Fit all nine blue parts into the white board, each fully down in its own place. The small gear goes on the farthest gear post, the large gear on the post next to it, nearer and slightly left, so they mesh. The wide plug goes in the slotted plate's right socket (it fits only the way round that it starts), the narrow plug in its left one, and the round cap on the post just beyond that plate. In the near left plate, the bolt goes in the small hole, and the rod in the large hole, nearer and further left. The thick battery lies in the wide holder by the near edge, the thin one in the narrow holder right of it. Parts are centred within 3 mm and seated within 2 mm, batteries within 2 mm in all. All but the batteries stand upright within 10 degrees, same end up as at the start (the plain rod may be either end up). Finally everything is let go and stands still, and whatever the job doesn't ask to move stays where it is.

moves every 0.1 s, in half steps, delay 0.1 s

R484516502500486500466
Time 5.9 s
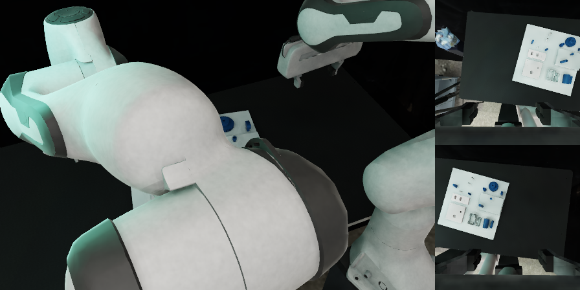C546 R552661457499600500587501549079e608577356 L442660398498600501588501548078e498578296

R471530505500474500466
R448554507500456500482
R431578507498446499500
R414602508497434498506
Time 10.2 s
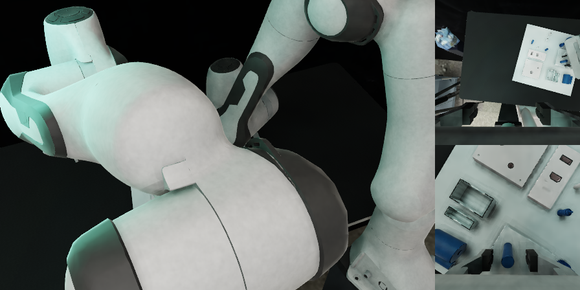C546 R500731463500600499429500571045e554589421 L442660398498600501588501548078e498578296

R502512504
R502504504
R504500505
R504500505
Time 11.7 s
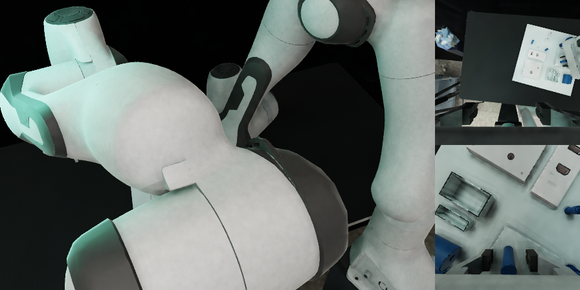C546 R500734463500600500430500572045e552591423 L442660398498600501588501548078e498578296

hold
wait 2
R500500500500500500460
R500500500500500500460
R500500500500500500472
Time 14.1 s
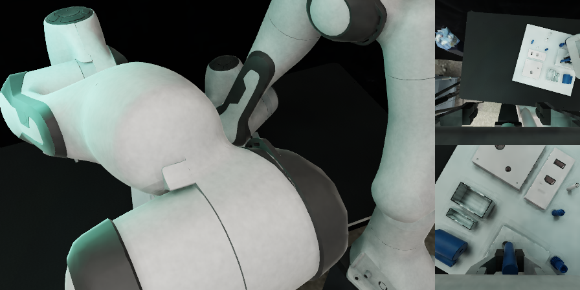C546 R497726462499600501430498572015e554587418 L442660398498600501588501548078e498578296

R422466389
R414478379
R412484383
R412488390
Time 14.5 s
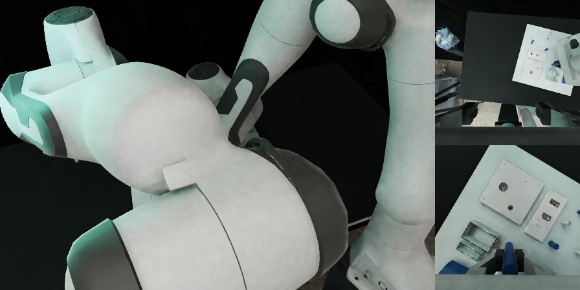C546 R484723445498600501430498572015e552586412 L442660398498600501588501548078e498578296

R409496398
R421514417
R434532433
R457542460
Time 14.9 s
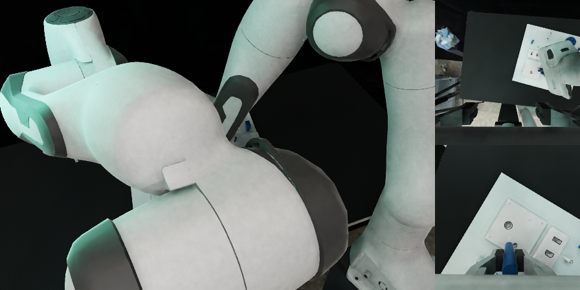C546 R471723430498600501430498571015e547587407 L442660398498600501588501548078e498578296

R474546481
R486536496
R491526503
R492512505
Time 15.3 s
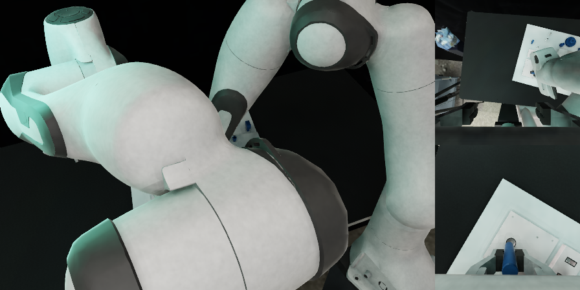C546 R469729427500600500430500572015e542591408 L442660398498600501588501548078e498578296

R495504504
R495500504
R496500502
R496500502
R496502502
R496502502
R496502502
R496502502
R494502501
R494502501
R497502501
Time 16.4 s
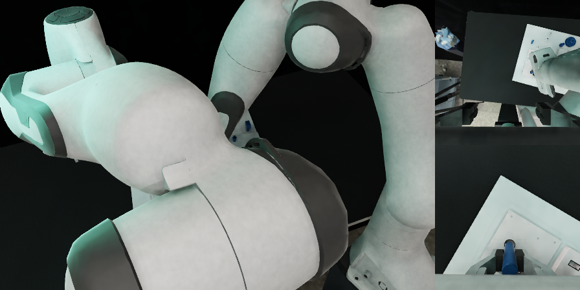C546 R468730427500600500430500572015e540592409 L442660398498600501588501548078e498578296

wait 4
R500500500
R499500502
R499502502
hold
hold
R500504500
hold
hold
R500504500
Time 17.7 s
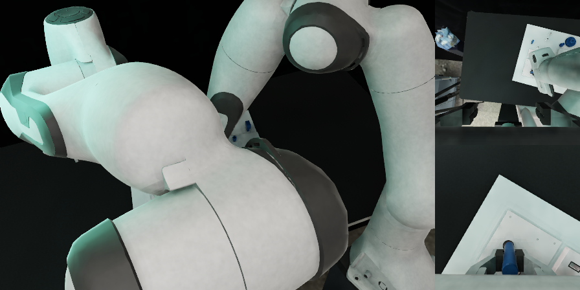C546 R468731428500600500430500572015e540593409 L442660398498600501588501548078e498578296

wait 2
R500502500
R498502499
R498502499
R500504500
R500504500
R500506500
R500506500
R500508500
R500508500
R500510500
R500510500
R500512500
R500512500
R500512500
R500514500
R500514500
R500516500
R500516500
R500516500
R500516500
R500516500
R500516500
R500516500
R500516500
R500516500
R500516500
R500516500
R500516500
R500516500
R500516500
R500504500
R500494500
R500488500
R500482500
R500480500
R500478500
R500478500
R500480500
R500482500
R500484500
R500484500
R500486500
R500486500
R500488500
R500488500
R500488500
R500490500
R500490500
R500490500
R500492500
R500492500
R500492500
R500492500
R500492500
R500492500
R500492500
R500492500
R500492500
R500492500
R500492500
R500492500
R500492500
R500492500
R500492500
R500492500
R500492500
R500492500
R500492500
R500492500
R500492500
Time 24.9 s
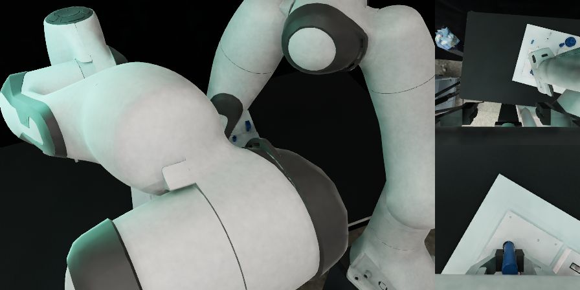C546 R468731427500600500430500572015e540593409 L442660398498600501588501548078e498578296

R503496499
R507498497
R509500497
R509502497
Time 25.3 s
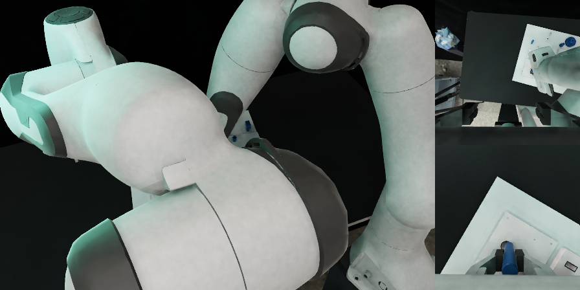C546 R467730428500600500430500572015e540593409 L442660398498600501588501548078e498578296

R509502497
R508502498
R507500497
R504498498
R503498499
hold
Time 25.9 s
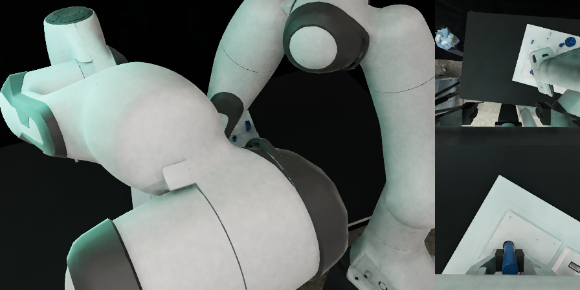C546 R468730427500600500430500572015e540593409 L442660398498600501588501548078e498578296

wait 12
R500502500
hold
hold
R500504500
R500504500
R500504500
R500506500
R500506500
R497506501
R497506501
R497506501
R497508501
R497508501
R497510501
R497510501
R496508502
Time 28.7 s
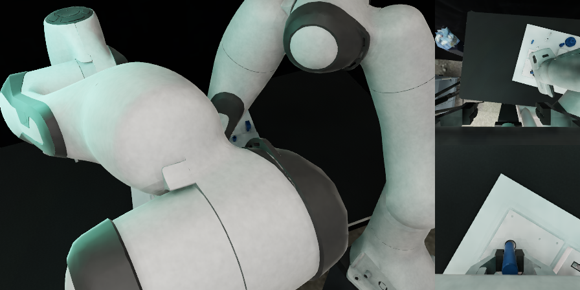C546 R469731427501600500430501572015e540593409 L442660398498600501588501548078e498578296

R496508502
R496508502
R496510502
R496510502
R499510502
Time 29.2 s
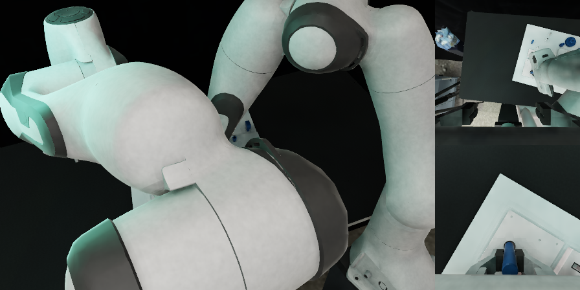C546 R468732427500600500430500572015e540593409 L442660398498600501588501548078e498578296

R497506501
R497504501
hold
R497502501
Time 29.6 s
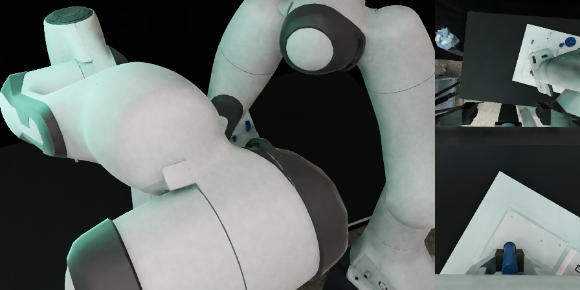C546 R468733427500600499431500572015e539594410 L442660398498600501588501548078e498578296

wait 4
R497500501500500500530
R497500501500500500530
R497500501500500500527
R500500500500500500505
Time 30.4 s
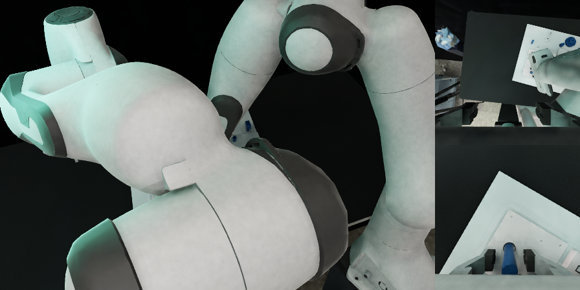C546 R468733427500600499431500572046e539594410 L442660398498600501588501548078e498578296

hold
hold
hold
hold
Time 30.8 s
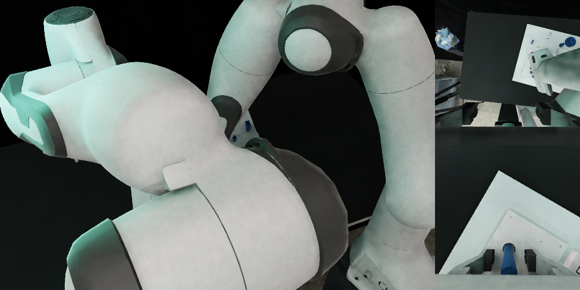C546 R468733427500600499431500572041e539594409 L442660398498600501588501548078e498578296

hold
R503482499
R506468499
R506446499
R507424497
R526414519
R545412541
R574434573498504499500
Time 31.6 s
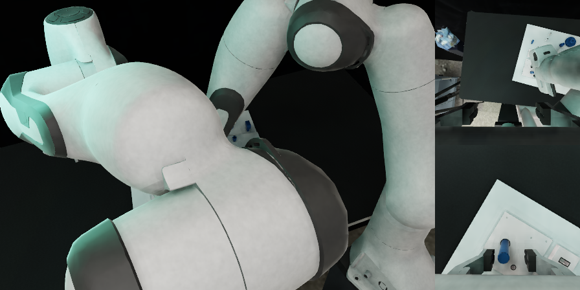C546 R467725430499600501430499571041e543590409 L442660398498600501588501548078e498578296

R596456594498506499500
R610476603497508498500
R612486602496508499500
R609488600496508499500
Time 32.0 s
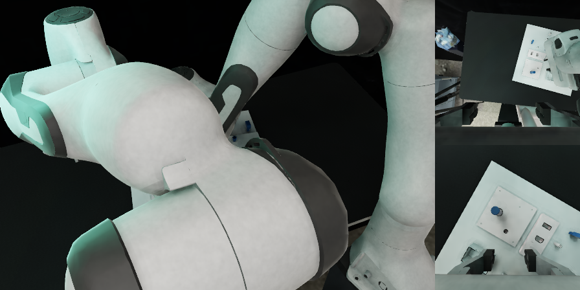C546 R479721447500600501432500573041e551586412 L442660398498600501588501548078e498578296

R605488599497508501500
R600486599499508502500
R598486598499508502500
R596494594501508503500
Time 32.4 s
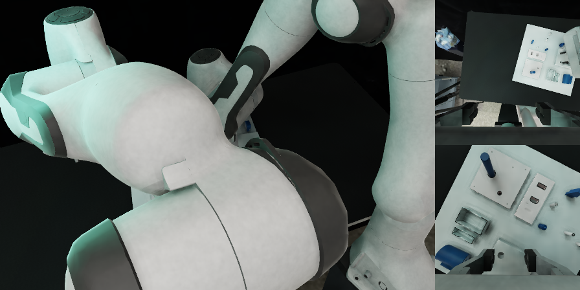C546 R493721465501600500435501576041e556586418 L442660398498600501588501548078e498578296

R593504592499510504500
R574520570499510504500
R553538551498508503500
R530548524498508503500
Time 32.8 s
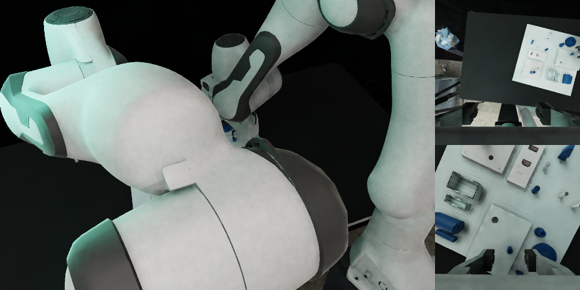C546 R506722478501600501438500578041e560587423 L442660398498600501588501548078e498578296

R511552509498506503500
R499544502499506504500
R495532504499506504500
R495520504501506503500
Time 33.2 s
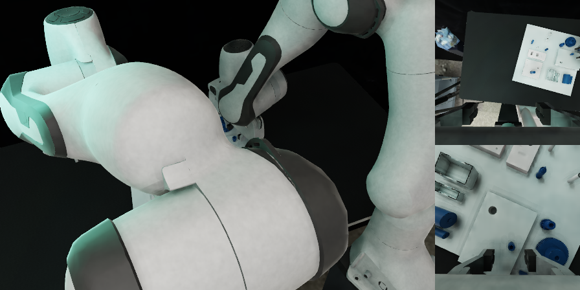C546 R508729479501600500439501579041e559589426 L442660398498600501588501548078e498578296

R495510504501506503500
R495506504501506503500
R496504502501506503500
R497506501
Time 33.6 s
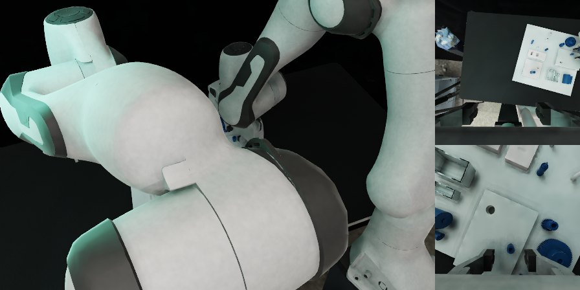C546 R508729479501600500439501579041e558590427 L442660398498600501588501548078e498578296

R497508501
R497508501
R498506499
hold
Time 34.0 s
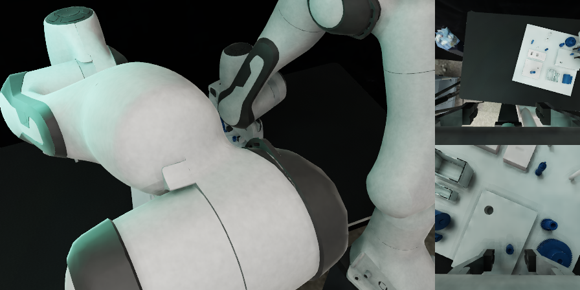C546 R508730479500600500441500580041e558591428 L442660398498600501588501548078e498578296

hold
hold
hold
hold
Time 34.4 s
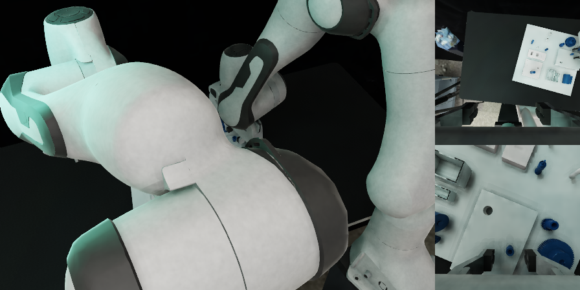C546 R508730480500600500441500581041e558591428 L442660398498600501588501548078e498578296

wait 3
R499504504
R497510508
R498514506
R498518503
R499520502
R500518500
R500514500
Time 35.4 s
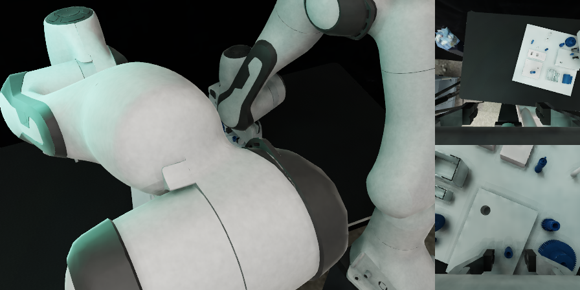C546 R508732480500600500441500581041e557592429 L442660398498600501588501548078e498578296

R500510500
R500506500
R499506502
R501506503
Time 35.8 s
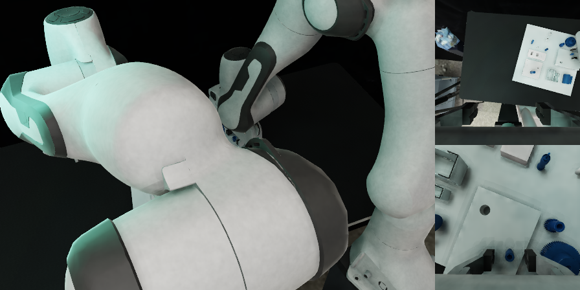C546 R508733480500600500441500581041e556593429 L442660398498600501588501548078e498578296

R502506501
R502506501
R500506500
R500506500
R500506500
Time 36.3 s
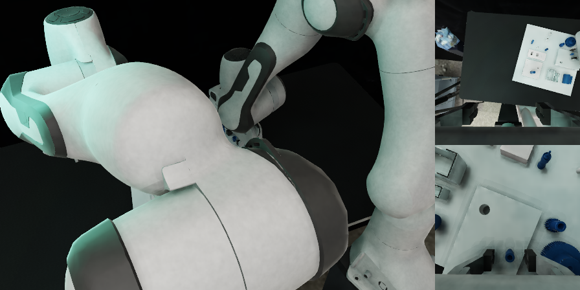C546 R508734480500600500441500581041e556593430 L442660398498600501588501548078e498578296

R500504500
hold
hold
hold
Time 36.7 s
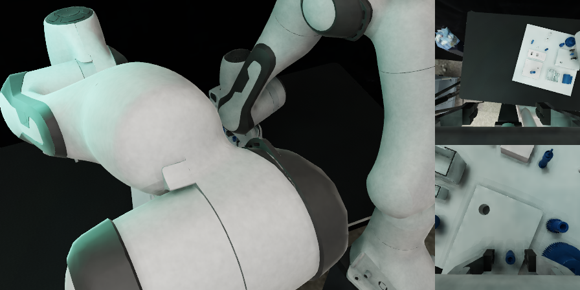C546 R508734479500600500441500581041e556593430 L442660398498600501588501548078e498578296

hold
R501500503500500500460
R502500501500500500460
R502500501500500500475
R502500501500500500490
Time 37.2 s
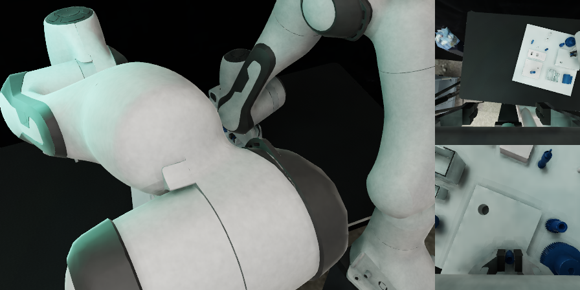C546 R508734480500600500441500581011e556593430 L442660398498600501588501548078e498578296

R502500501500500500490
R502500501500500500490
R503496499
R504494498
R505490496
R505486496
R505480496
R505476496
R505470496
R506464494
R506456494
R506448494
R506436494
R506426494
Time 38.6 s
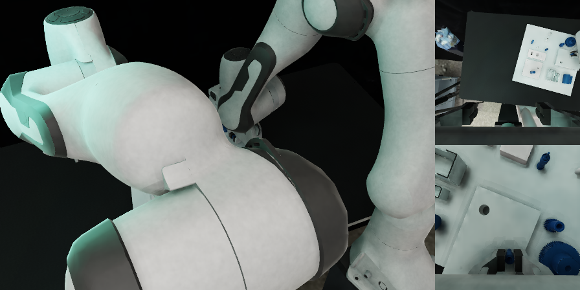C546 R508732480500600500441500581011e557592428 L442660398498600501588501548078e498578296

R498414484
R493406474
R473414439
R456424409
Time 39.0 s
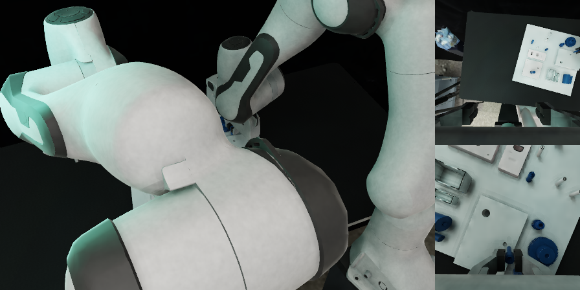C546 R504723480499600502441498581011e559588424 L442660398498600501588501548078e498578296

R438444383
R428462369
R426476365
R427482371
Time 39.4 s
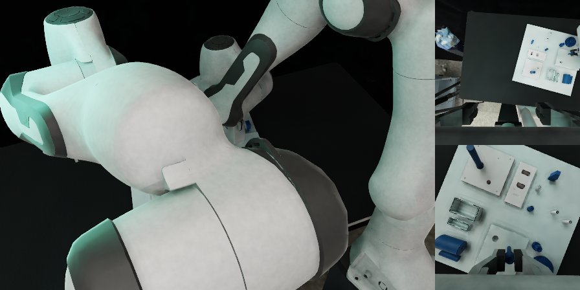C546 R491718464498600501442498581011e558584417 L442660398498600501588501548078e498578296

R431488379
R432490384
R439512400
R444532413
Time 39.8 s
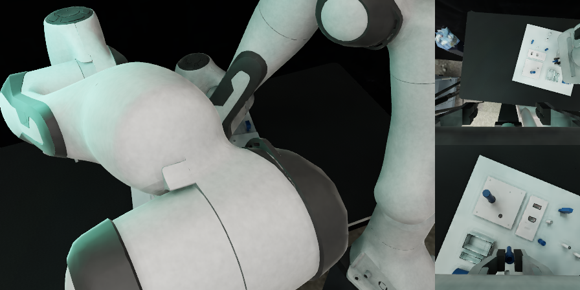C546 R479718446498600501442498581011e553585412 L442660398498600501588501548078e498578296

R459552442
R471566464
R483564486
R490556501
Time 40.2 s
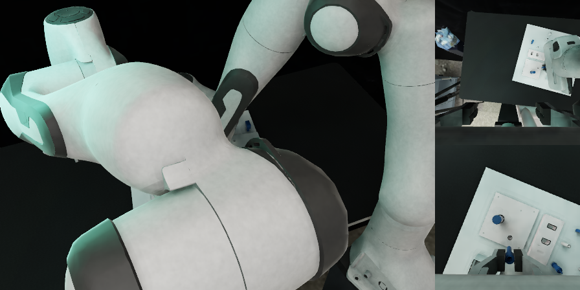C546 R474725438499600500441500581011e548588412 L442660398498600501588501548078e498578296

R494540506
R495524504
R494510501
R496502499
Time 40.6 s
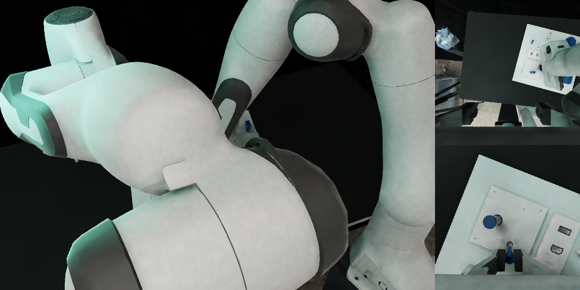C546 R474731438500600499442500581011e544592414 L442660398498600501588501548078e498578296

R497498498
R497498498
hold
R497500498
hold
R498502499
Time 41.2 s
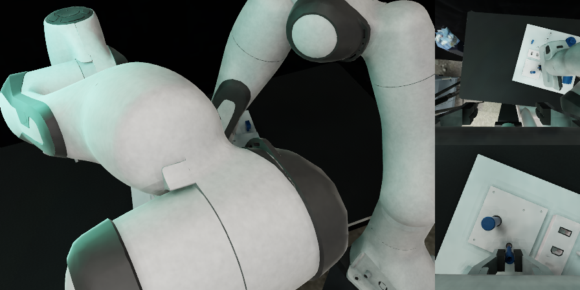C546 R474731438500600500441500581011e543592414 L442660398498600501588501548078e498578296

hold
R502504501
hold
hold
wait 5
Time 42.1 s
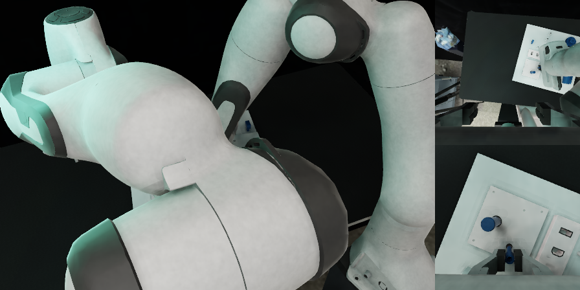C546 R474732438500600500441500581011e543593414 L442660398498600501588501548078e498578296

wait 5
R500500500
R498500499
R498502499
hold
hold
R498504499
hold
R498504499
hold
R499502502
R500502500
R500502500
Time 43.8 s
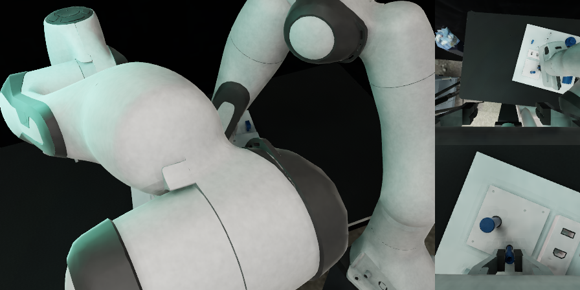C546 R474733438500600500441500581011e542593414 L442660398498600501588501548078e498578296

R500502500
R500504500
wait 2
R500504500
hold
R500504500
hold
R500504500
